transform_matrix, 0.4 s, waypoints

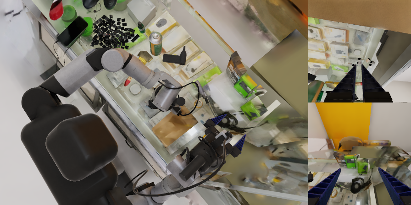R 538 -227 286, 96 13 -24, 13 -99 1, 103. L 378 79 31, -5 18 -98, -95 -30 0, 16. Camera 213 -160 1379, 11 16 -98, 83 -56 0
right matrix: 0.235 0.133 0.963 0.538 0.044 -0.991 0.126 -0.227 0.971 0.013 -0.239 0.286; gripper: 0.103
left matrix: 0.294 -0.954 -0.054 0.378 -0.938 -0.299 0.177 0.079 -0.185 -0.002 -0.983 0.031; gripper: 0.016

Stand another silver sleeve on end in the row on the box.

left matrix: 0.329 -0.942 -0.064 0.377 -0.925 -0.335 0.179 0.076 -0.190 0.000 -0.982 0.026; gripper: 0.015
